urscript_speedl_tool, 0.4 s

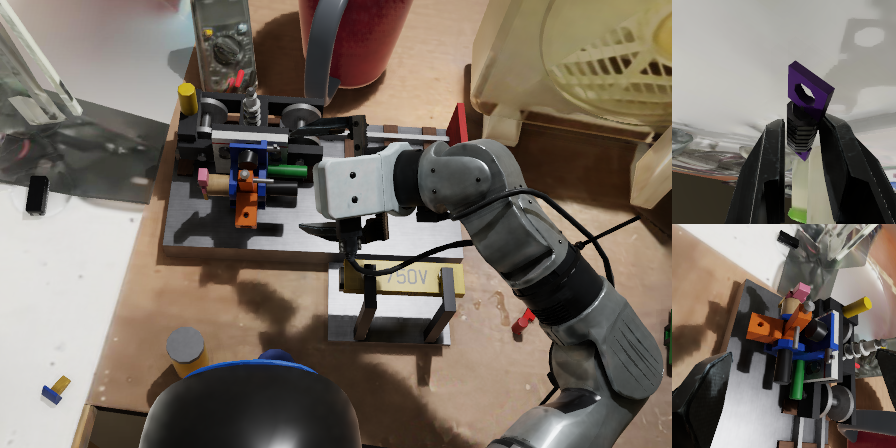R 18 539 329, -80 54 26, -13 -58 81, 81. L -428 677 213, -28 84 46, -77 9 -63, 16. Camera 716, 8 88 47, 100 -9 0

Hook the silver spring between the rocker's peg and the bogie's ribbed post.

speedl(in_tool([-0.018, 0.008, -0.043, -0.07, 0.37, -0.14]), a=5) # right
rq_move(1) # right
speedl(in_tool([-0.033, -0.252, -0.037, 0.88, -0.13, -0.13]), a=5) # left
rq_move(255) # left
